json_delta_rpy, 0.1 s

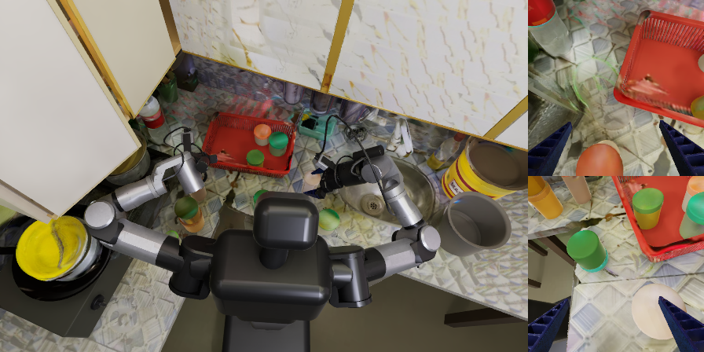R 366 -139 176, 13 73 -67, 93 -33 -17, 103. L 433 306 207, 67 13 -73, 20 -98 0, 102. Camera -193 20 1269, 47 1 -88, 5 -100 1

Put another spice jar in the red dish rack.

{"right": {"position": {"x": -21.1, "y": -17.0, "z": -0.2}, "rotation": {"roll": -3.2, "pitch": -1.8, "yaw": 3.8}, "grip": 1.00}, "left": {"grip": 1.00}}
